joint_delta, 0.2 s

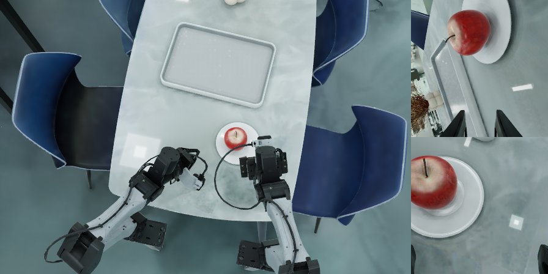R joints 21 65 42 -29 6 -1, 294 -135 143, 63 12 -77, 31 -95 10, 98. L joints -27 53 25 -8 7 95, 260 77 134, 66 -46 -59, -48 33 -81, 25. Camera -116 -38 1499, 31 7 -95, 21 -98 0

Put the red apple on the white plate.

R491487519492482481501 L500500500500500500501
